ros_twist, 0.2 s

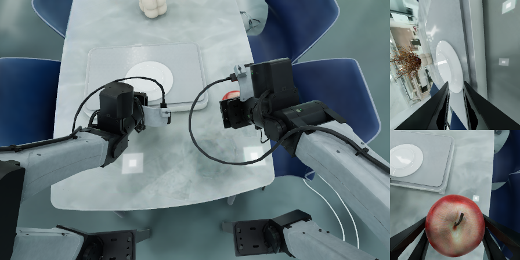R 319 -152 132, 59 15 -79, 24 -97 0, 78. L 391 105 66, 79 -19 -58, -57 11 -81, 28. Camera 52 -7 611, 39 -6 -92, -7 -100 4

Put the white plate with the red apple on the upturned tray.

right_twist: {linear: {x: 0.000, y: 0.000, z: 0.000}, angular: {x: 0.00, y: 0.00, z: 0.00}}
right_gripper: {position: 0.073}
left_twist: {linear: {x: -0.018, y: 0.003, z: 0.007}, angular: {x: -0.01, y: -0.02, z: 0.01}}
left_gripper: {position: 0.028}
